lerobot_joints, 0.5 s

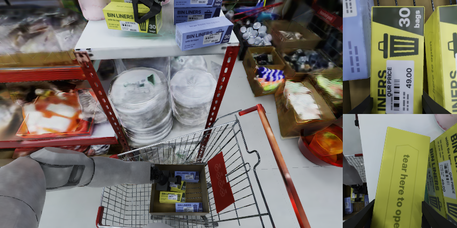R joints -111 -4 92 76 -60 -45 50, 538 319 72, 3 54 -84, 95 24 19, 52. L joints 29 43 -90 -72 22 12 16, 373 188 -754, 13 -39 -91, -97 -24 -4, 44. Torso joints -311. Base. Head 21 53. Camera 134 79 254, 56 22 -80, 36 -93 -1
{"right_j1.pos": -111.0, "right_j2.pos": -4.4, "right_j3.pos": 92.5, "right_j4.pos": 76.2, "right_j5.pos": -60.0, "right_j6.pos": -45.2, "right_j7.pos": 49.7, "right_grip.pos": 57, "left_j1.pos": 28.8, "left_j2.pos": 43.3, "left_j3.pos": -89.7, "left_j4.pos": -71.6, "left_j5.pos": 22.2, "left_j6.pos": 11.6, "left_j7.pos": 15.9, "left_grip.pos": 49, "t1.pos": -310.8, "forward.pos": 0.0, "left.pos": 0.0, "turn_left.pos": 0.0, "pan.pos": 21.2, "tilt.pos": 52.5}

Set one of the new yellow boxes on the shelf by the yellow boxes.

{"right_j1.pos": -114.8, "right_j2.pos": -10.9, "right_j3.pos": 92.0, "right_j4.pos": 88.1, "right_j5.pos": -65.8, "right_j6.pos": -47.5, "right_j7.pos": 42.7, "right_grip.pos": 32, "left_j1.pos": 28.8, "left_j2.pos": 44.5, "left_j3.pos": -89.7, "left_j4.pos": -74.1, "left_j5.pos": 22.2, "left_j6.pos": 13.0, "left_j7.pos": 15.9, "left_grip.pos": 31, "t1.pos": -310.8, "forward.pos": -0.2, "left.pos": 0.1, "turn_left.pos": 0.0, "pan.pos": 21.2, "tilt.pos": 52.5}
